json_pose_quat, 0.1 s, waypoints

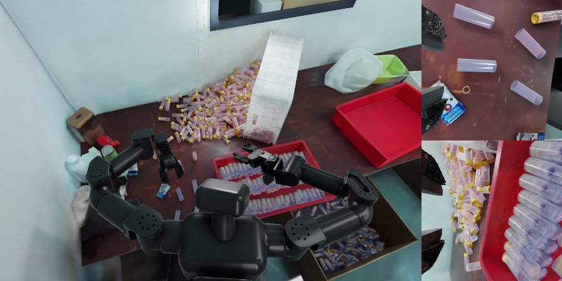R 496 -91 170, 64 54 -55, -64 77 1, 46. L 361 249 75, -36 -16 -92, -47 88 3, 47. Camera -184 32 1234, 57 2 -82, 4 -100 0
{"right": {"position": [0.496, -0.091, 0.170], "rotation": [0.445, -0.297, 0.828, 0.166], "gripper": 0.046}, "left": {"position": [0.361, 0.249, 0.075], "rotation": [0.197, 0.238, -0.950, 0.035], "gripper": 0.047}}

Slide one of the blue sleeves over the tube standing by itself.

{"right": {"position": [0.497, -0.090, 0.172], "rotation": [0.448, -0.297, 0.827, 0.165]}, "left": {"position": [0.351, 0.241, 0.071], "rotation": [0.230, 0.226, -0.946, 0.044], "gripper": 0.049}}
